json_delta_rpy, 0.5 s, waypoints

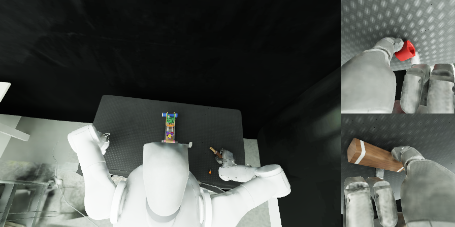R 331 -370 13, 17 20 -96, -74 67 1, 27, tips -42 -79 196, -39 -112 195, -21 -77 97, -3 -80 91, 17 -87 79. L 288 556 12, 0 0 -100, -43 90 0, 21, tips -43 86 193, -41 115 194, -20 80 100, 0 82 92, 19 85 84. Camera 52 -12 1242, 43 2 -90, 10 -99 2

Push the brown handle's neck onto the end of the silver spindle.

{"right": {"position": {"x": 1.4, "y": -0.1, "z": -0.7}, "rotation": {"roll": -0.2, "pitch": 0.2, "yaw": 0.0}, "grip": 0.00, "thumb": {"thumb_x": 1.5, "thumb_y": -3.0, "thumb_z": -1.4}, "index": {"index_x": 1.0, "index_y": 2.7, "index_z": -1.0}, "middle": {"middle_x": -0.1, "middle_y": -0.1, "middle_z": -0.2}}, "left": {"position": {"x": -0.1, "y": 0.2, "z": 0.1}, "rotation": {"roll": 0.0, "pitch": -0.1, "yaw": 0.0}, "grip": 0.00, "thumb": {"thumb_x": -0.1, "thumb_y": -0.1, "thumb_z": 0.0}, "ring": {"ring_x": 0.0, "ring_y": -0.1, "ring_z": 0.1}, "little": {"little_x": -0.1, "little_y": 0.1, "little_z": -0.1}}}
